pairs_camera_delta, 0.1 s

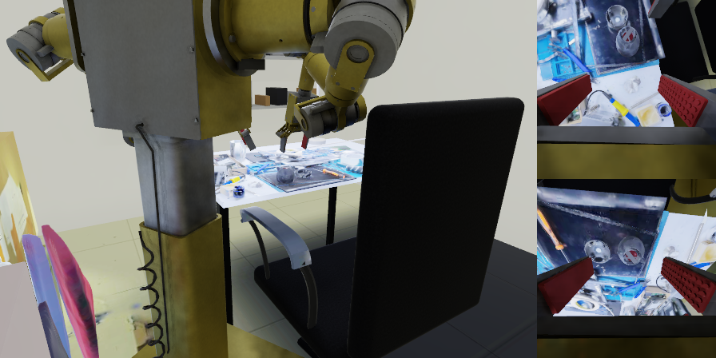R 87 -103 1158, -14 84 52, -85 17 -50, 83. L -62 -113 1145, 43 82 37, 24 30 -92, 83. Camera 384, 0 -95 -31

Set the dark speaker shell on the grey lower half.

R: position x=-1 y=+3 z=-1 rotation rx=+0.1 ry=-0.2 rz=+0.1 | L: position x=+1 y=-2 z=-1 rotation rx=+0.0 ry=-0.1 rz=-0.5
